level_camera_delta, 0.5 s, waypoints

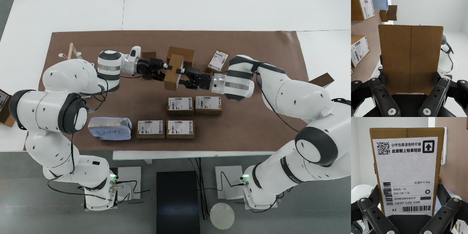R -6 887 558, -97 3 23, 3 100 0, 88. L -27 884 572, 97 0 -26, 0 -100 1, 79. Camera 1135, -1 93 37, 100 1 0

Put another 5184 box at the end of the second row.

R494498510501501505500 L500500497500500500460
